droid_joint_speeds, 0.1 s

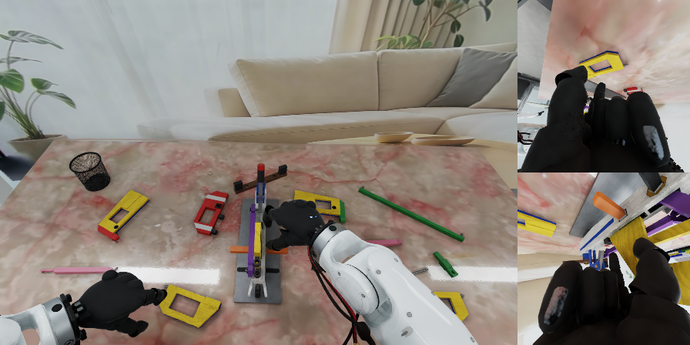R joints -90 -62 63 -106 -60 -4 11, 425 -45 138, -4 73 -68, -99 -10 -5, 32, tips -4 -133 192, 7 -169 187, -26 -133 97, -14 -131 88, 7 -125 77. L joints 56 -6 2 -116 36 1 25, 273 201 88, -10 -34 -93, 95 -32 2, 33, tips -47 129 193, -37 157 187, -41 124 94, -31 126 85, -12 122 85. Camera 96 -12 689, 68 -1 -73, 0 -100 1

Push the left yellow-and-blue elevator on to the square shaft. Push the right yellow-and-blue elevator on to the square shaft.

[-0.31, 0.15, 0.30, -0.01, -0.21, 0.08, 0.18, 0.63, 0.000, 0.000, 0.000, 0.000, 0.000, 0.000, 0.000, 0.000, 0.000, 0.000, 0.000, 0.000, 0.000, 0.000, 0.000, 0.00, 0.00, 0.00, 0.00, 0.00, 0.00, 0.00, 0.61, 0.000, 0.000, 0.000, 0.000, 0.000, 0.000, 0.000, 0.000, 0.000, 0.000, 0.000, 0.000, 0.000, 0.000, 0.000]
